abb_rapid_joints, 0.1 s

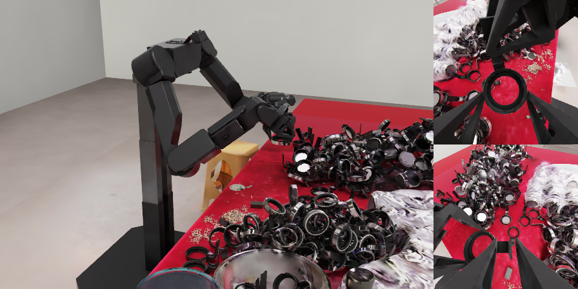R joints -31 21 20 -105 -44 6 76, 604 -106 281, 55 53 -64, 64 -77 -9, 32. L joints 37 -16 -42 98 46 -17 -65, 556 -43 239, 31 -70 -64, -91 -41 0, 72. Torso joints 60. Base. Camera 951 -1727 835, -34 88 -34, 93 36 0
T_ROB_R: MoveAbsJ [-31.0,20.7,20.1,-104.9,-44.3,5.5,75.9], vmax, fine, tool0;
T_ROB_R: g_MoveTo 31.9;
T_ROB_L: MoveAbsJ [36.8,-15.9,-41.9,98.0,45.7,-17.0,-65.0], vmax, fine, tool0;
T_ROB_L: g_MoveTo 72.2;
Set_torso [60.0];
Set_base [0.0,0.0,0.0];

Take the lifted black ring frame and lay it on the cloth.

T_ROB_R: MoveAbsJ [-31.0,20.9,19.4,-106.5,-45.9,4.8,78.3], vmax, fine, tool0;
T_ROB_R: g_MoveTo 33.0;
T_ROB_L: g_MoveTo 31.0;
